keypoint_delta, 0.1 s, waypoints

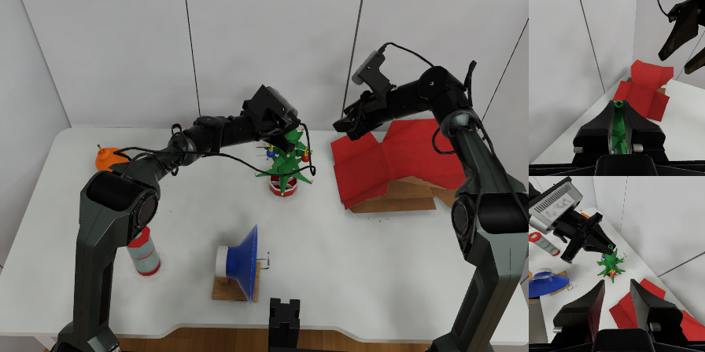R 168 691 691, -59 71 38, 55 1 83, 41. L 62 743 737, 77 36 53, 57 2 -82, 13. Camera 980, 0 79 62, 100 0 0

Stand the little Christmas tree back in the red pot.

R500501500503499504498499497 L490506496497500504503500496
